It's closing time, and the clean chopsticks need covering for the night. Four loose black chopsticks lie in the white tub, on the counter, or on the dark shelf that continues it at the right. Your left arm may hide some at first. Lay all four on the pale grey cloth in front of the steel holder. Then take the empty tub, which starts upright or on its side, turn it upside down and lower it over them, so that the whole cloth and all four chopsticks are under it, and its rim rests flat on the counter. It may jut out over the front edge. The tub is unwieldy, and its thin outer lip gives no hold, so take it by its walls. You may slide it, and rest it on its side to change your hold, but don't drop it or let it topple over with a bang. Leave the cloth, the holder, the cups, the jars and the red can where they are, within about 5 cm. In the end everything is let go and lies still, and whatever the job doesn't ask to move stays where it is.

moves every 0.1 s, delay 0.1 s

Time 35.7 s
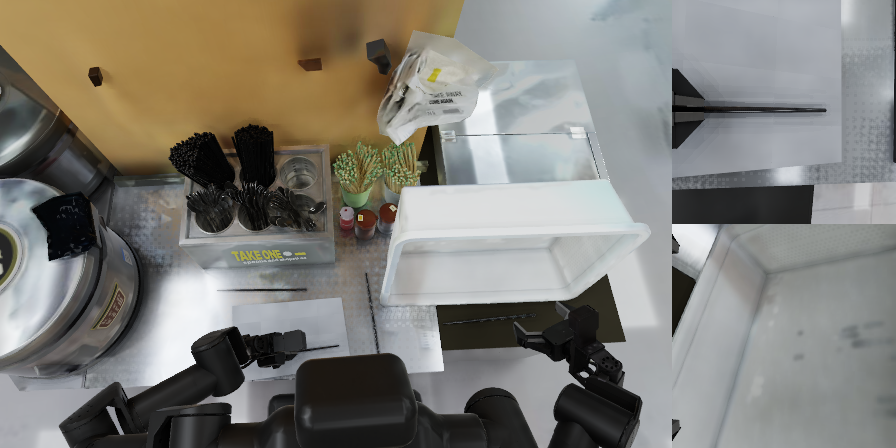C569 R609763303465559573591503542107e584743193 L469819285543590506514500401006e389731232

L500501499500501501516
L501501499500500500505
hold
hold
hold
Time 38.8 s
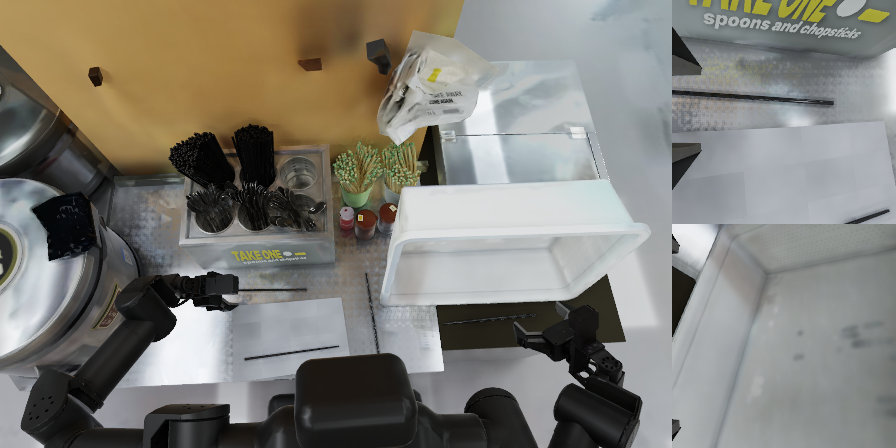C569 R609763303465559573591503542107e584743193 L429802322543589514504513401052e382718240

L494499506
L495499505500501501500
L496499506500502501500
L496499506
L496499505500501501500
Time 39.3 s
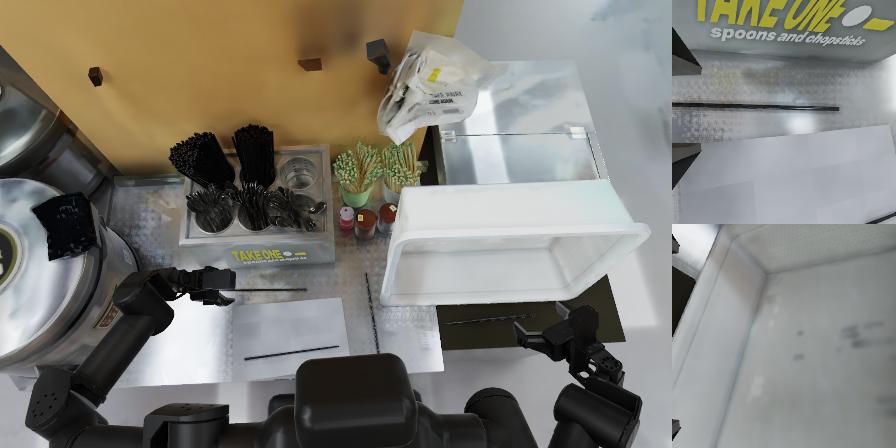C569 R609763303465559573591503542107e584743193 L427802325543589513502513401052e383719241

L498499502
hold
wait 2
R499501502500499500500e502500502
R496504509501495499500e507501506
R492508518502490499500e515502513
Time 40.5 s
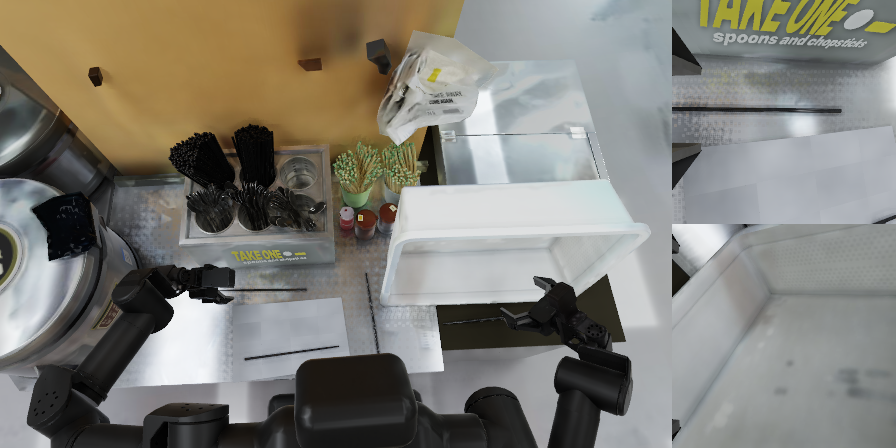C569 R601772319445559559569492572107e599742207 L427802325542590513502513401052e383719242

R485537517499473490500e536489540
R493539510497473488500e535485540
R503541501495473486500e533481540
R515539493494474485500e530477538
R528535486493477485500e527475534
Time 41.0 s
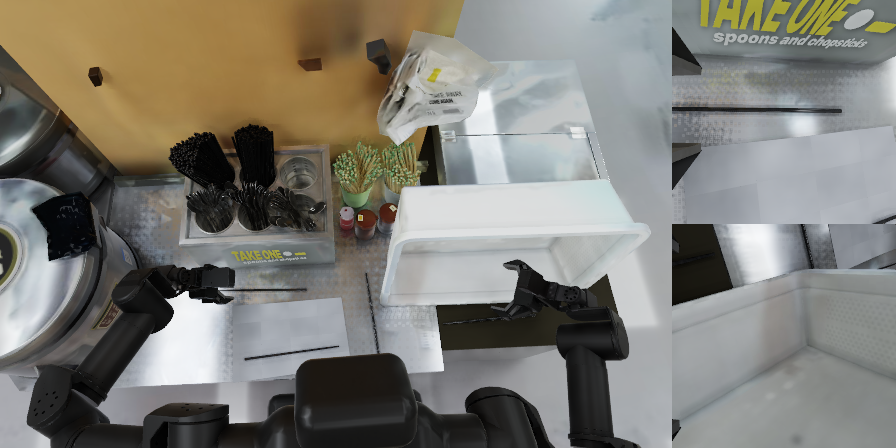C569 R599791322438574526525487596107e616734225 L427802325542590513502513401052e383719242

R538529481493479485500e524473530
R544522478493482485500e520473526
R547515477493485486500e516475521
R543508479493488489500e512479517
R534504484494492491500e509484512
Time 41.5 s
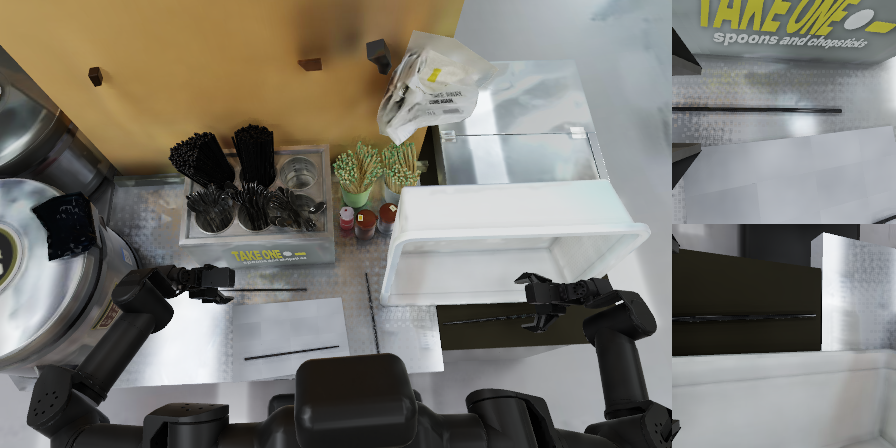C569 R617801312452588501494496600107e626724236 L427802325542590513502513401052e383719242

R521501491497496494500e505490506
R509500496e502496502
R503501498
R501501498
hold
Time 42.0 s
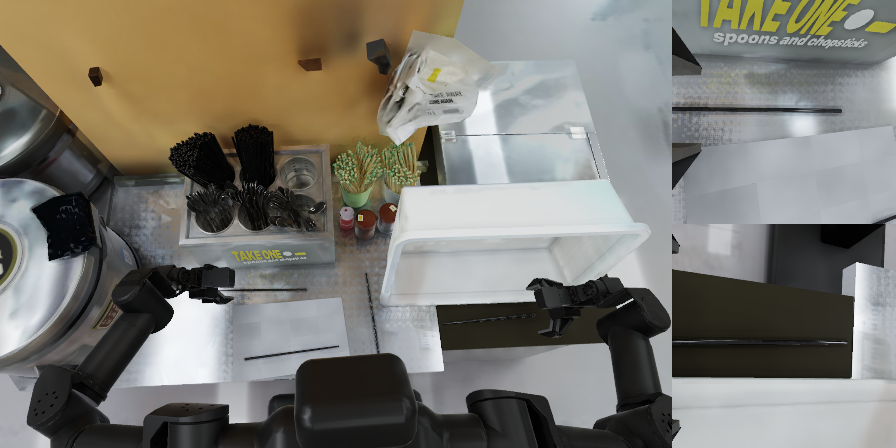C569 R625801309458591495488500599107e628720239 L427802325542590513502513401052e383719242

hold
hold
hold
R495503500500500500466
R490507500500500500466
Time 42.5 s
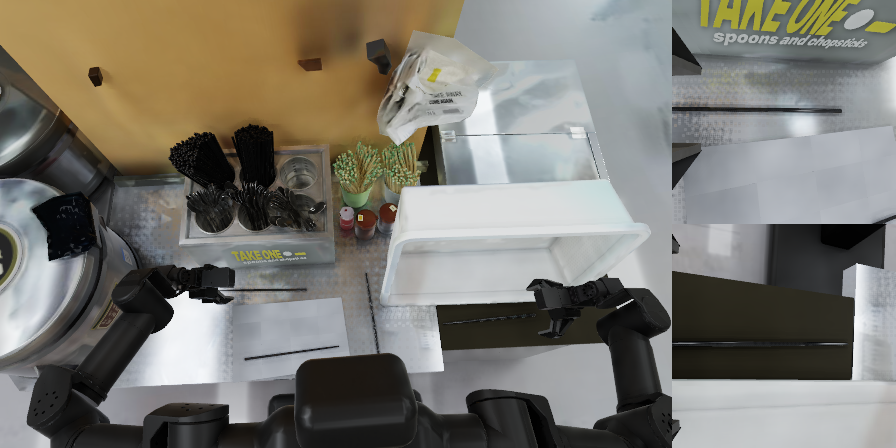C569 R624802309458591495488500599100e628720238 L427802325542590513502513401052e383719242

R487510499500500501473
R487511498500500501492
R487510499
R487510499
R486510499
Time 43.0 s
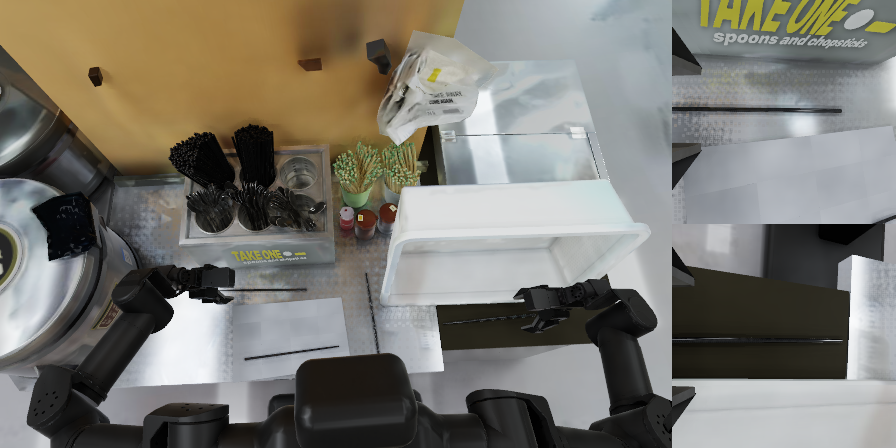C569 R619806309458591495488500599073e627722238 L427802325542590513502513401052e383719242

R488509499
R489508500500500500465
R488509499499500500465
R486510499500500500475
R486510500500500501492
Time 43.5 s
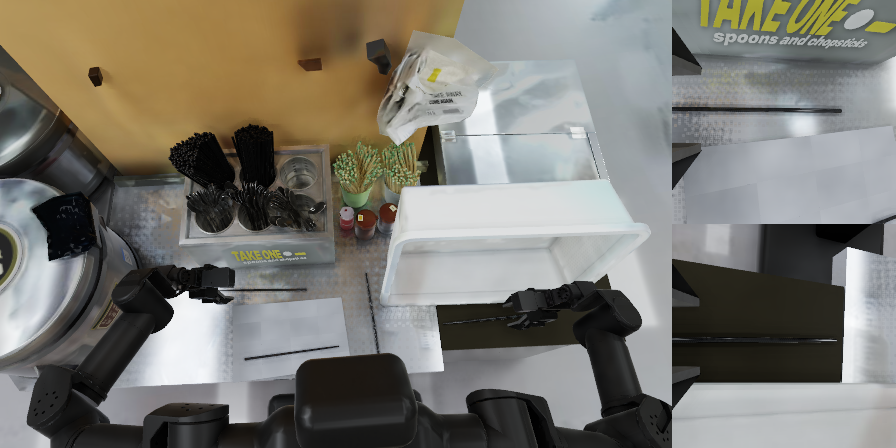C569 R613810309458591495488500599040e625725237 L427802325542590513502513401052e383719242

R487510498
R488510499
R490508500
R489509500
R489511500
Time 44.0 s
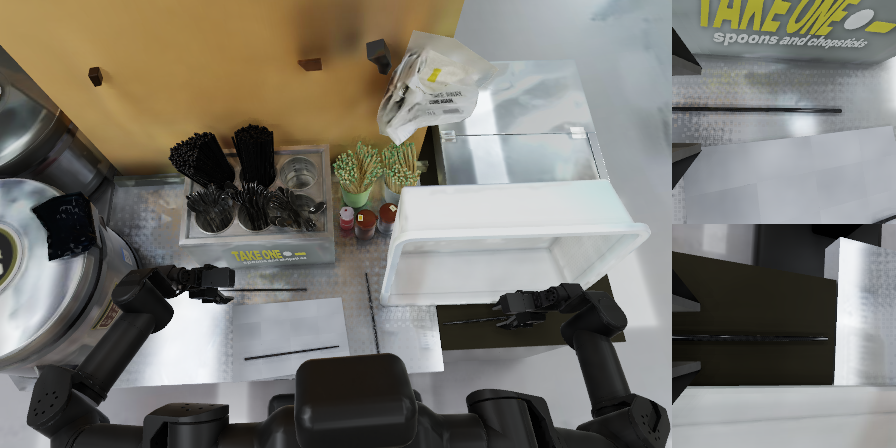C569 R608815309458591495488500599039e623728237 L427802325542590513502513401052e383719242

R488512499
R492508499
R494509499
R495511500
R495509499
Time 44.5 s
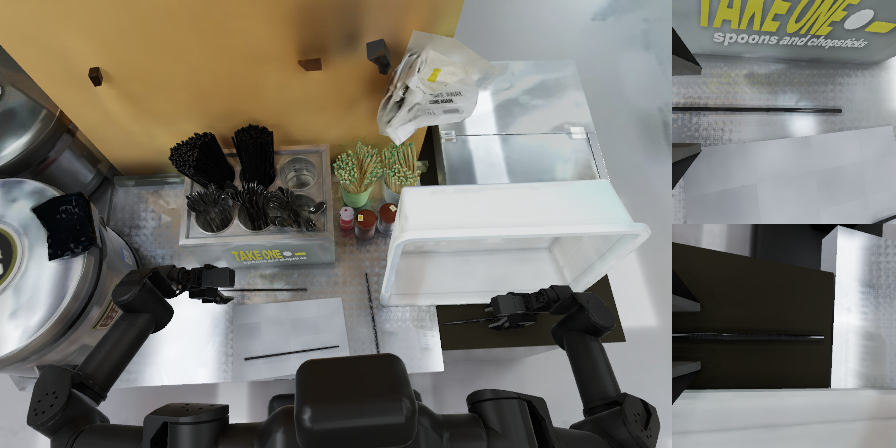C569 R604820308458591495488500599039e621730237 L427802325542590513502513401052e383719242

R498504500500501500462
R499501500500501500462
R499501499500500500474
R499501499500500500494
hold
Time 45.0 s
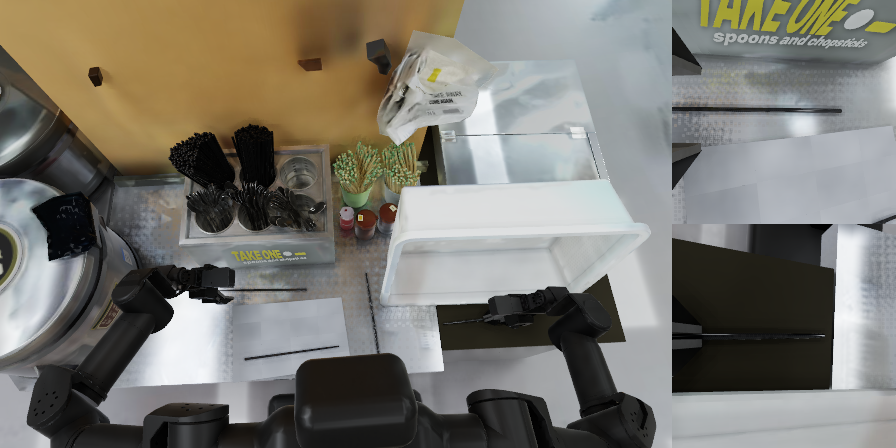C569 R604820308458590495489500599005e621731237 L427802325542590513502513401052e383719242

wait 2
R500495500
R500489500
R501484500
R501484500
R501485500
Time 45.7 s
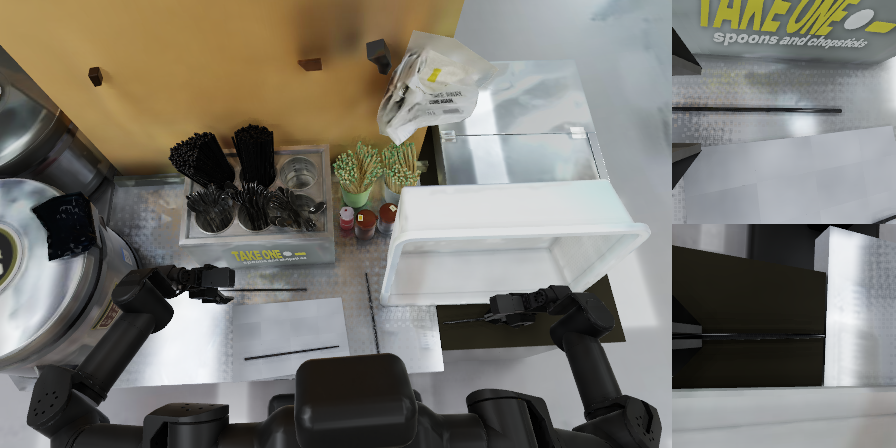C569 R604816308458590495489500599005e622729236 L427802325542590513502513401052e383719242

R500485500
R501484500
R501487500
R501493500
R500498500
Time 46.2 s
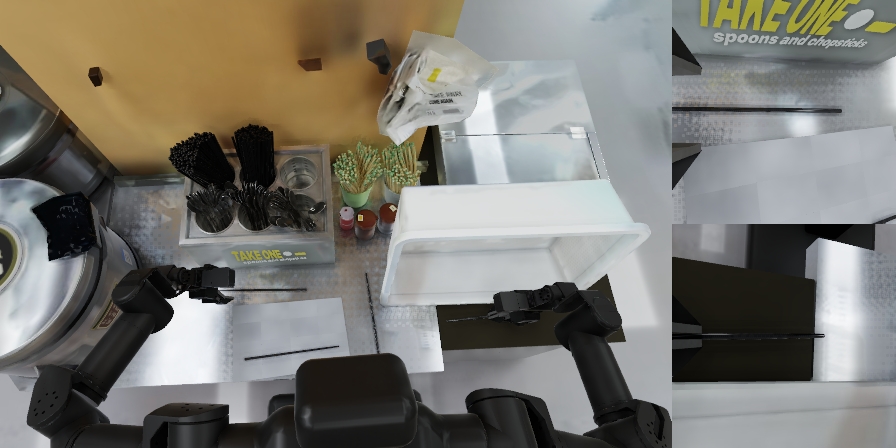C569 R604810308458591495489500599005e625726234 L427802325542590513502513401052e383719242

hold
hold
R494501500e499501501
R477504499499498500497e497505501
R452507496498495501497e493510502
R428507493498493503497e489515503
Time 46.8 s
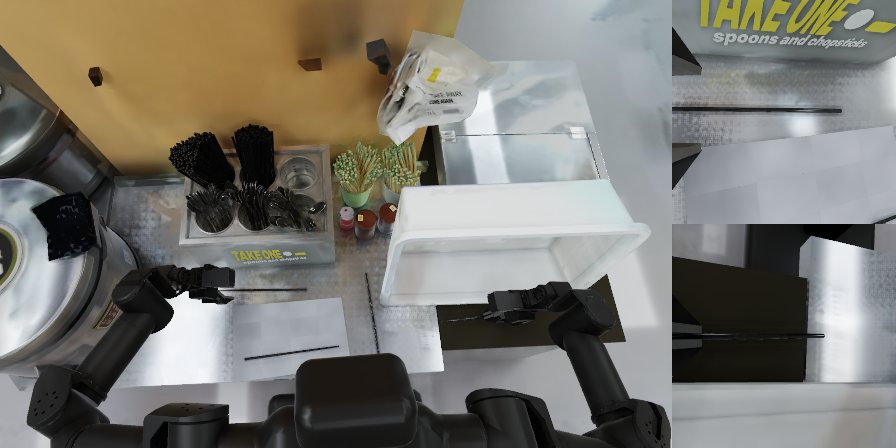C569 R595811308458591493487502599005e623728234 L427802325542590513502513401052e383719242

R412503490499492504497e487517503
R402497486501492505497e485518504
R398488481502492506497e484518504
R401479477502492507497e484518505
R410473476503493507497e484516506
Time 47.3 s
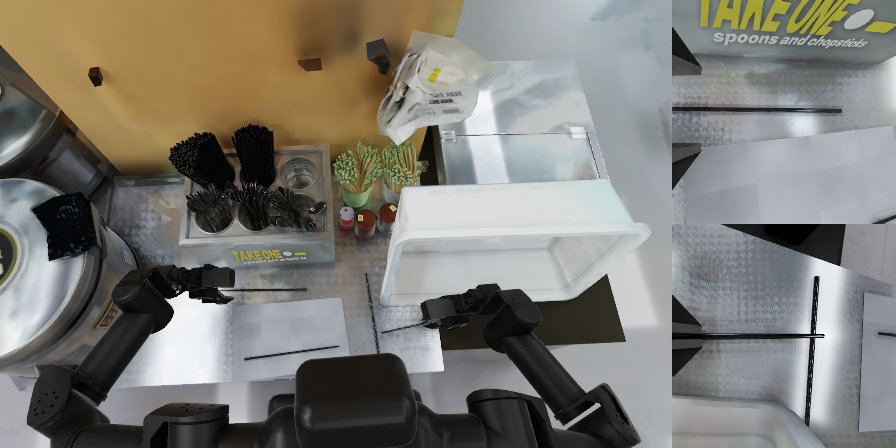C569 R554810303454588489477500597005e617735236 L427802325542590513502513401052e383719242

R425471477504494507497e486513505
R443474479503495506497e489510504
R466483487501497504497e493506503
R485492495e497502502
R496498499
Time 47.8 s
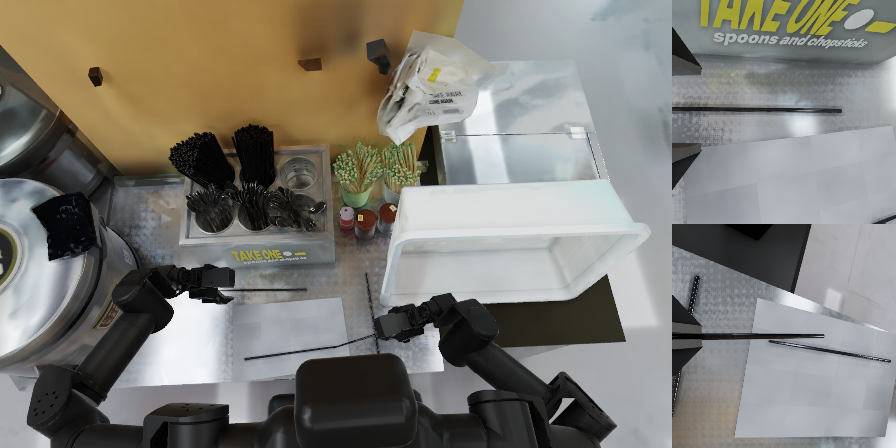C569 R525799295447584489470494595005e612741238 L427802325542590513502513401052e383719242

hold
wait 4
R495501501500502501497e498502501
R480503504498505503497e489508506
R459507506495508506497e477516514
R441510508493510507497e466522523
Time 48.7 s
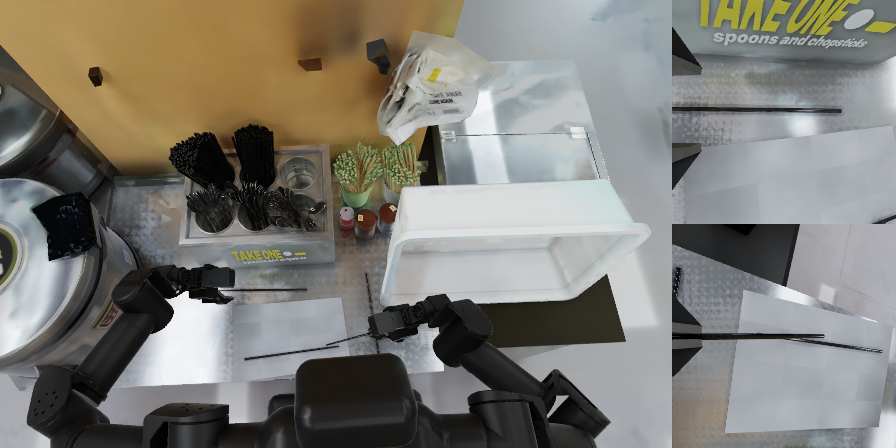C569 R517800296442581490477496597005e606744242 L427802325542590513502513401052e383719242

R429512505492510506497e457522531
R420512500493508503497e449520537
R421512494494505498497e444514542
R427511488497501494497e441507544
R439512486501498489497e443499543
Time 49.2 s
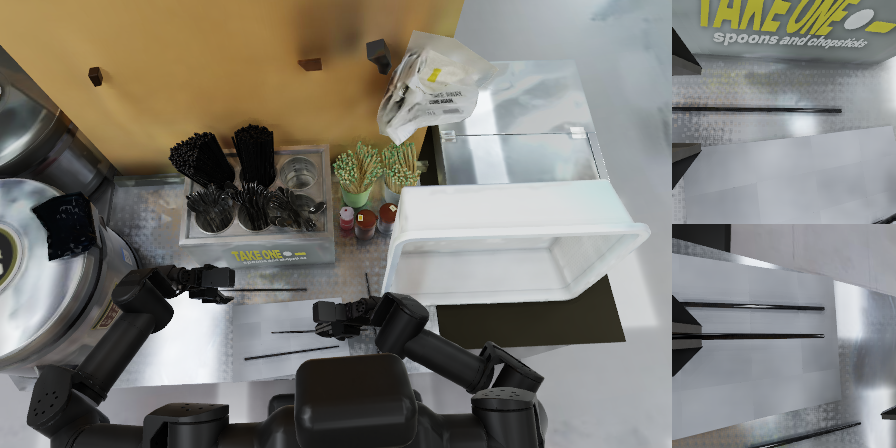C569 R480807296440579489491507599005e583751259 L427802325542590513501513401052e383719242

R455512486504497487497e447493539
R470510490507496487497e456490532
R484509495508496488497e466489524
R491505498505497492497e479492515
R497502501502498497497e492496506
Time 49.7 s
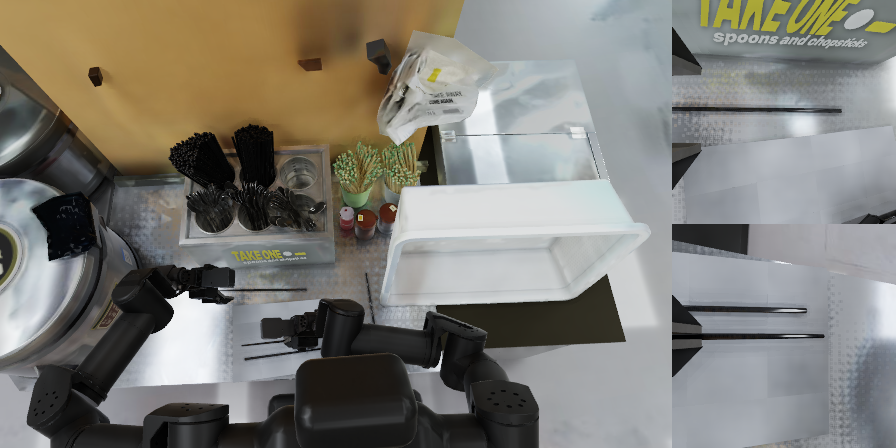C569 R465811292457590494487501599005e564749273 L427802325542590513501513401052e383719242

R501501502
R502501501
R501501500
R501501500
hold
R501507500
R501512500
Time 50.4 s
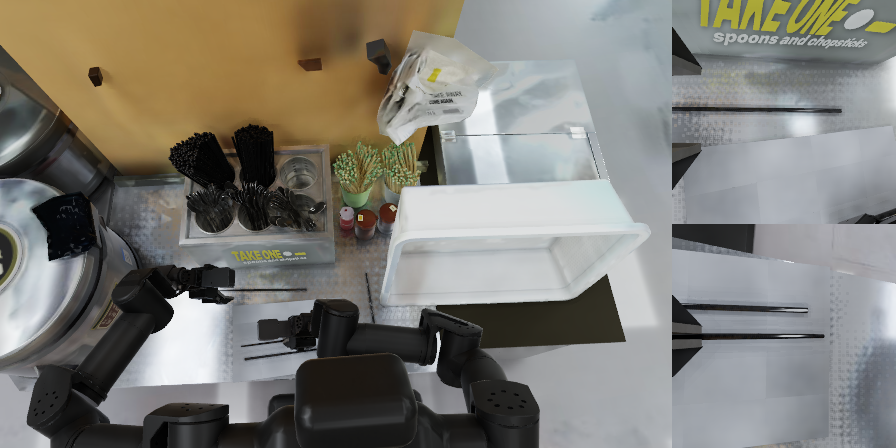C569 R465812292457590494486500599005e563749274 L427802325542590513501513401052e383719242

R502515500
R501514500
R501513500
R501511499
R501509499
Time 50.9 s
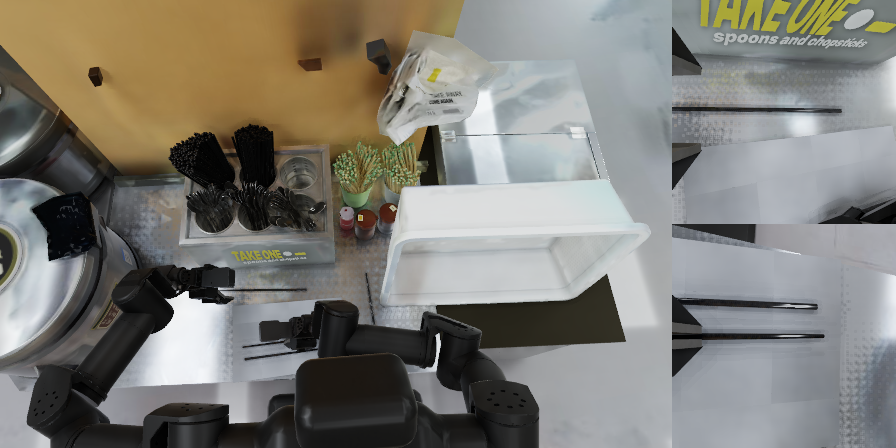C569 R465817292458590494487500599005e562749273 L427802325542590513501513401052e383719242

R500505500500500500523
R500502500500500500523
R500501500500500500519
R500501500500500500505
hold
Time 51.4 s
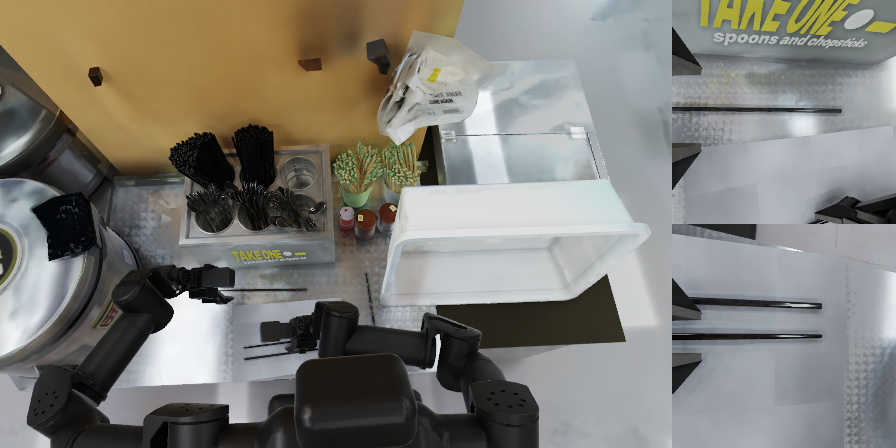C569 R465819292458590494487500599026e562749273 L427802325542590513501513401052e383719242

hold
hold
R500494500500501500522
R500488500500500500522
R499484500500500500515
R500484502
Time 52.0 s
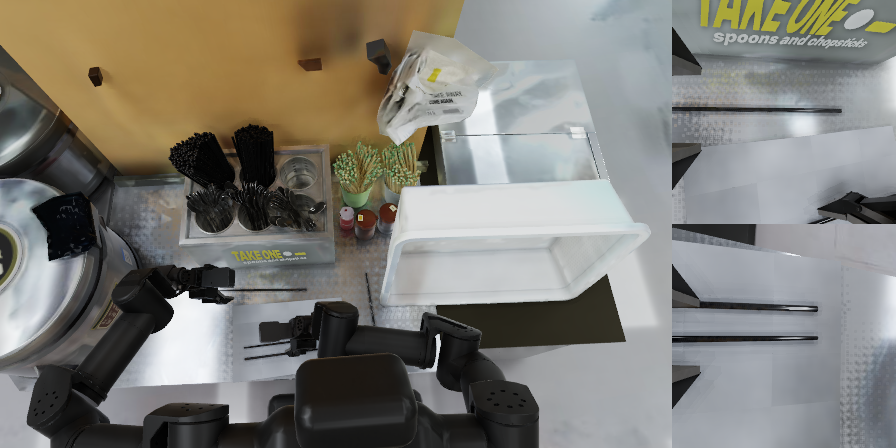C569 R465816292458591494487500599046e562749273 L427802325542590513501513401052e383719242

R500484501
R499489502
R499495501e501496506
hold
R502499503
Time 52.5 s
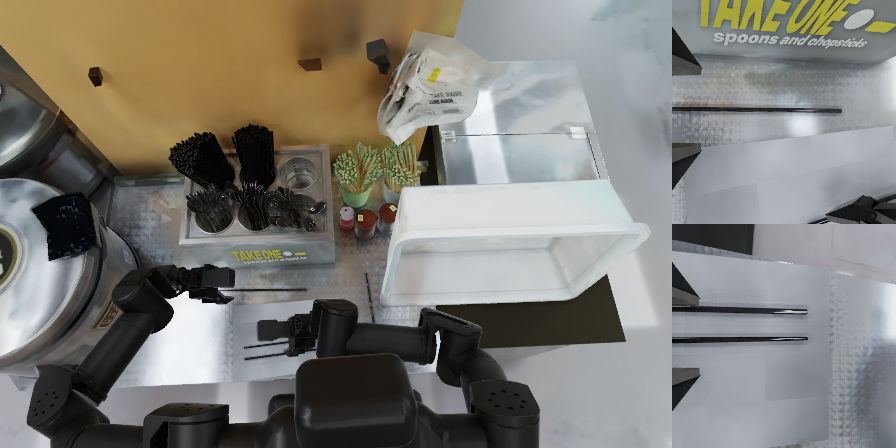C569 R465812292458590494487501599048e562748275 L427802325542590513501513401052e383719242

R502500501
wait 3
Re502500500
R500500500500501501500e503501499
R499500499500502503500e506502497
R498500498500503505500e509503495
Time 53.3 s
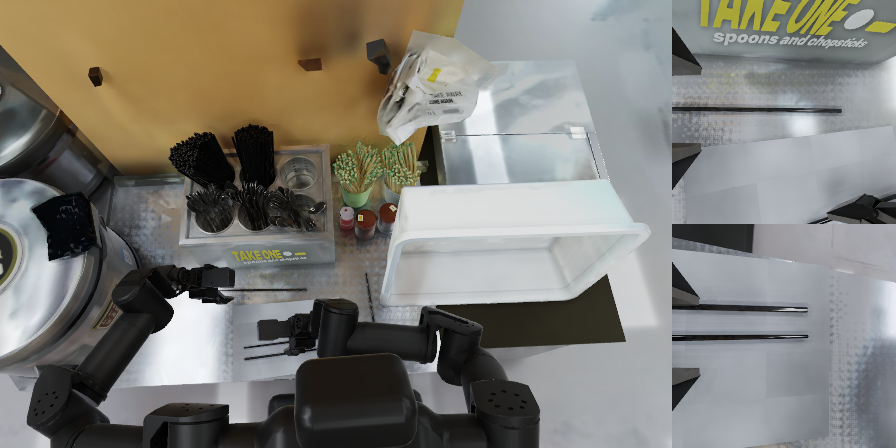C569 R465812292457590495488500599048e563748275 L427802325542590513501513401052e383719242

R497499497500504506500e511503494
R497498497500505507500e513504492
R497497497500507509500e516504491
R498496498500509509500e518504489
R500494499500511509500e518504488
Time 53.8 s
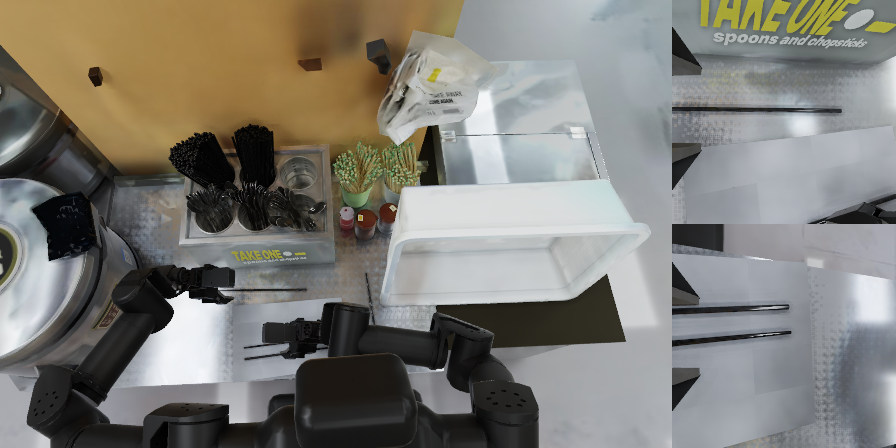C569 R463811290445583501499498600048e570750271 L427802325542590513501513401052e383719242

R500491500499513510500e520504487
R504490502499514510500e522503486
R507489505499516510500e523503485
R511488507498518509500e523502484
R515488509497520508500e523501483
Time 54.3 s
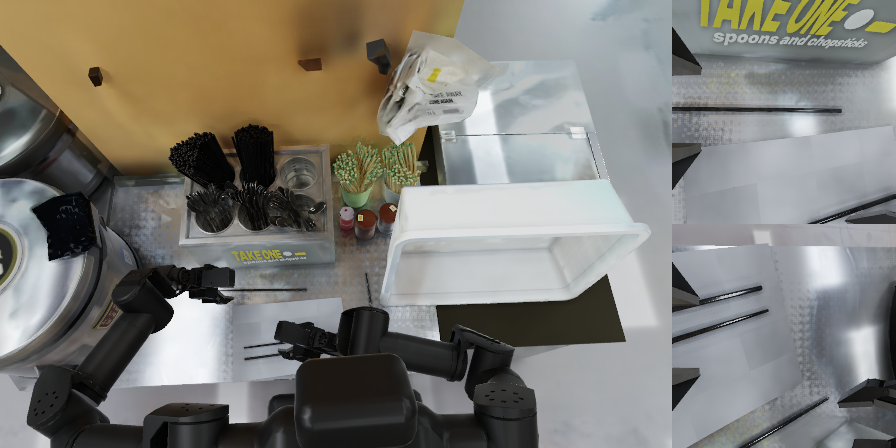C569 R465805292433572518526501596048e580751264 L427802325542590513501513401052e383719242

R520488511497522506500e523500483
R526490511496523504500e523499483
R530491511496523503500e523497483
R535494511495524502500e523496483
R539496509494524500500e523495483
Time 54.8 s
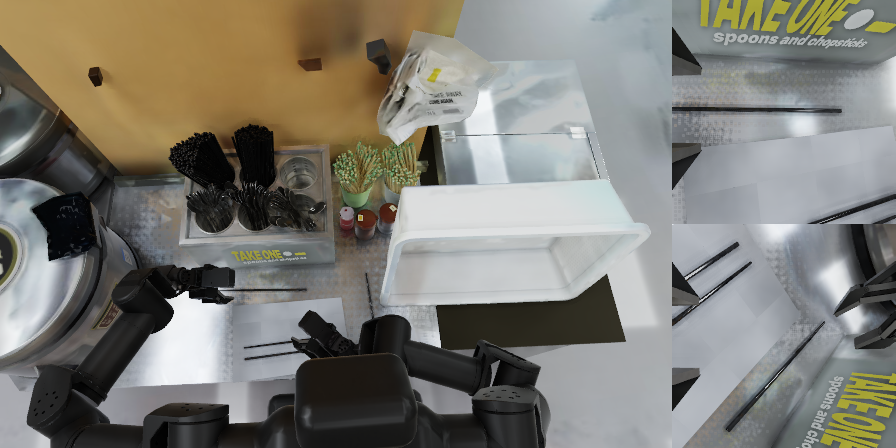C569 R476800297439569538560509580048e590751256 L427802325542590513501513401052e383719242

R543498508494524497500e521494484
R545499505493523496500e520494485
R546501501492522495500e520493486
R547502498492520494500e519492487
R545502495493518493500e517492488
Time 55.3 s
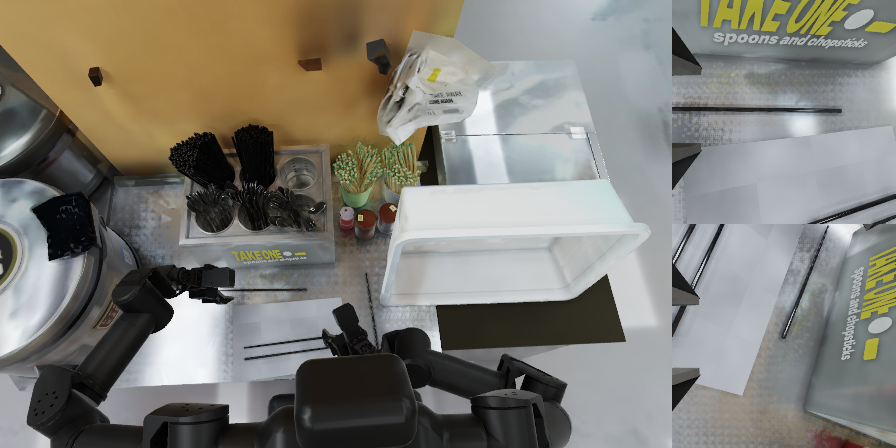C569 R501800298465579550589512544048e601747248 L427802325542590513501513401052e383719242

R543503493493517492500e515493489
R539502491492515493500e513493490
R534501490493513494500e512493492
R530501491494510494500e510494493
R524501491495508495500e507495495
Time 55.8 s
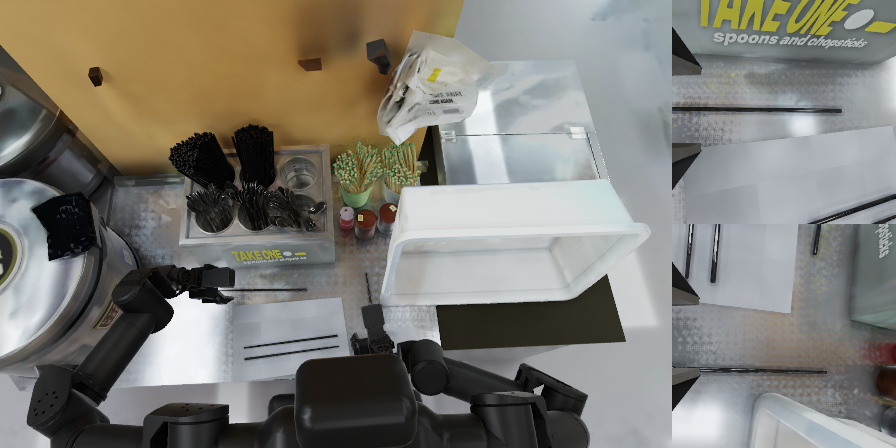C569 R520801292488589544598504519048e607744244 L427802325542590513501513401052e383719242

R518500495497506496500e505497497
R510500497498503498500e503498498
R504499500e501499499
R502499501
hold
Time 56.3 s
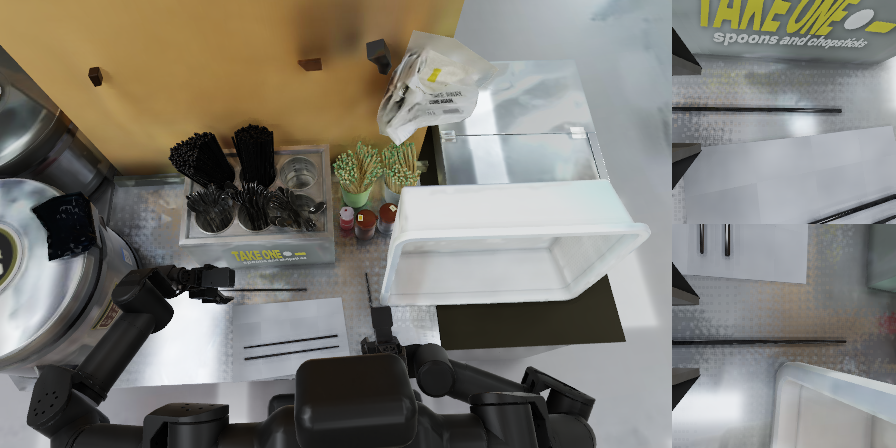C569 R525801291493591542599501514048e609743243 L427802325542590513501513401052e383719242

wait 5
R500505504500500500494
R499510507500500500493
R500512510500500499495
R499512510
R499512510
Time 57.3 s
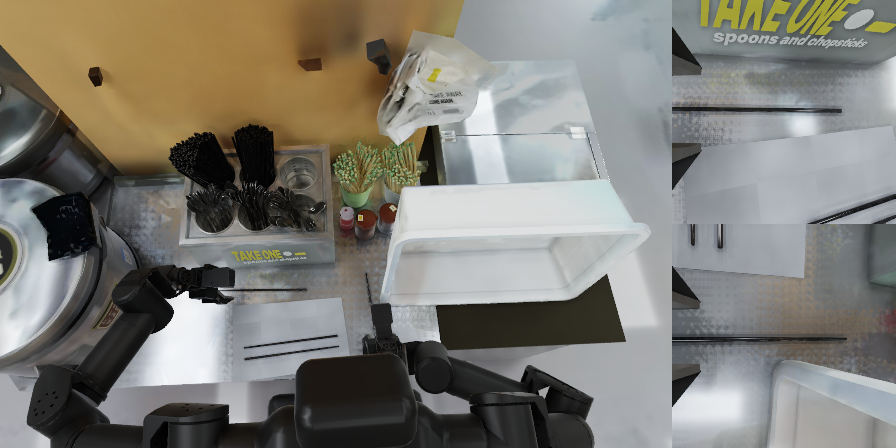C569 R525805294494591542599500514042e608743243 L427802325542590513501513401052e383719242

R499512510
R499510508
R499510508500500500494
R499512508500500500494
R499513509500500500495
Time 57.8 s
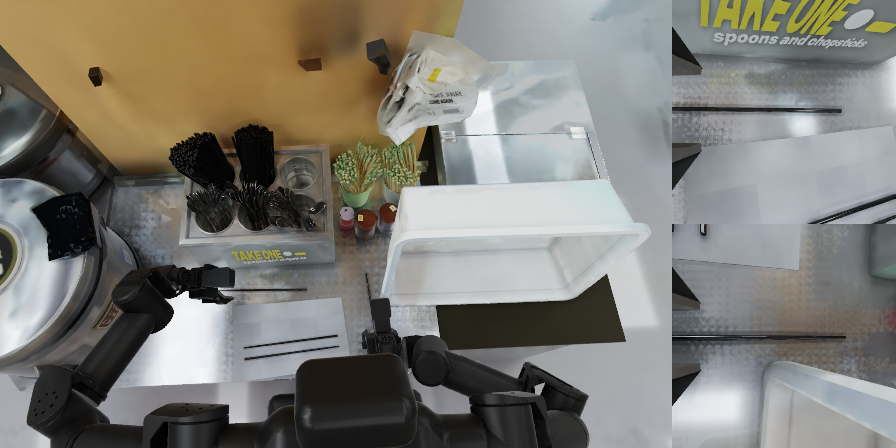C569 R525811298494591542599500513038e606744245 L427802325542590513501513401052e383719242

R498513509
R498512508
R499512507
R499513507
R499511505
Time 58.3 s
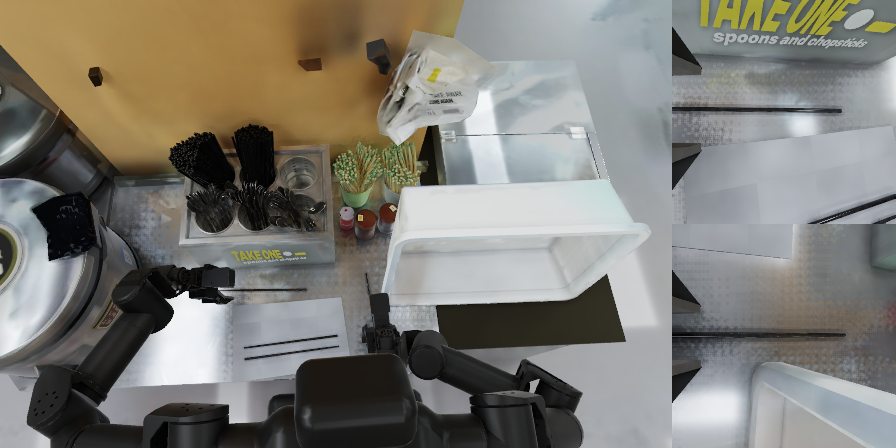C569 R525817302494591542599501513036e604746246 L427802325542590513501513401052e383719242

R498510504
R497511504
R498507502500500500465
R499503500500500500465
R499501499500499500476
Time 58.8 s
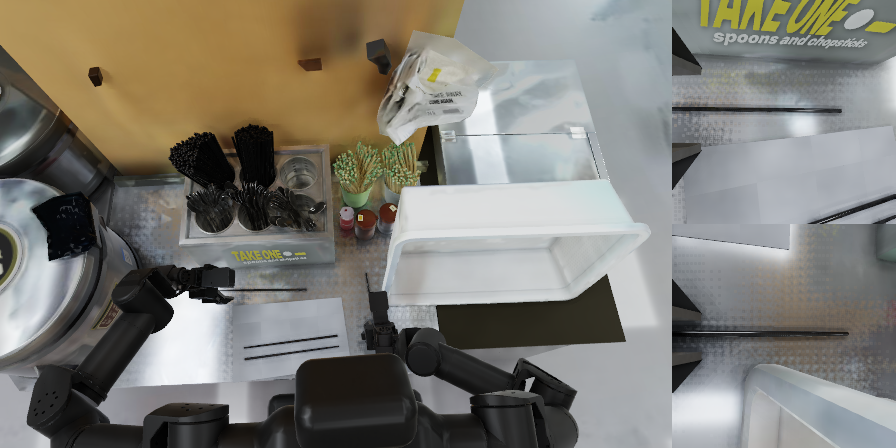C569 R525820304494591542599500513005e602747247 L427802325542590513501513401052e383719242

R499501499
hold
hold
R498496497
R496490496
R494486495
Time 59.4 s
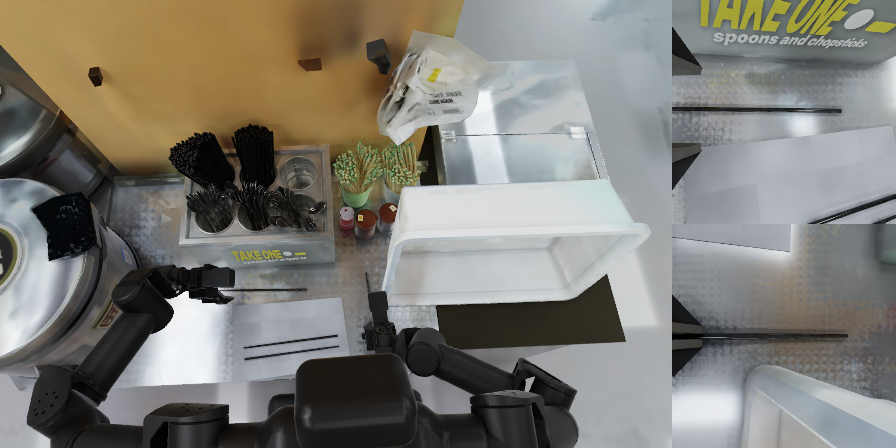C569 R524819303494591542599500514005e602747247 L427802325542590513501513401052e383719242

R495486496
R495486497
R496486497e498502495
R495485497e498503495
R494487496
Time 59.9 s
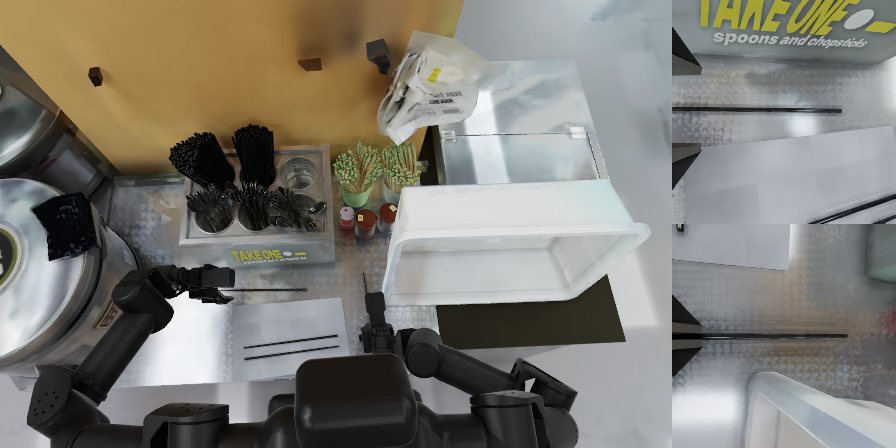C569 R522812301494591542599500514005e602747247 L427802325542590513501513401052e383719242

R496493498
R498497499
R499499500
hold
R495499502501498501496e498501501
R482497505503492503496e494502506
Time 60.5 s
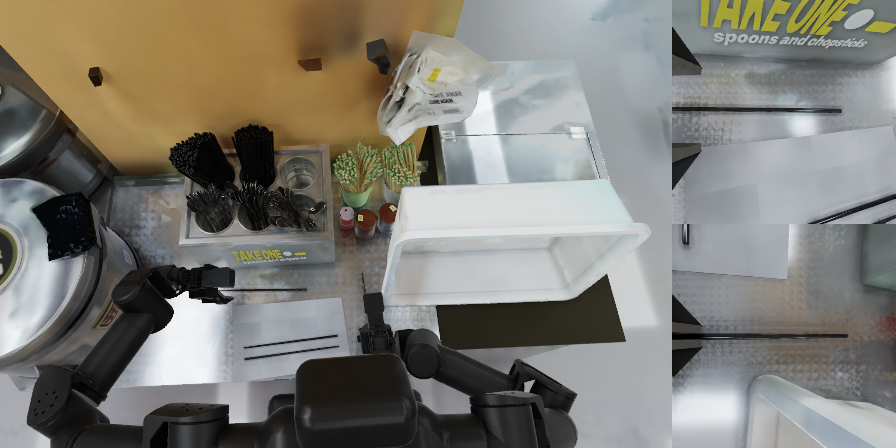C569 R521810301493590542599500515005e601747248 L427802325542590513501513401052e383719242

R466495509506485505496e489504514
R452494510507477505496e483504521
R445494507508471504496e479504527
R444494505508468503496e477502531
R449497499506467500496e476499533
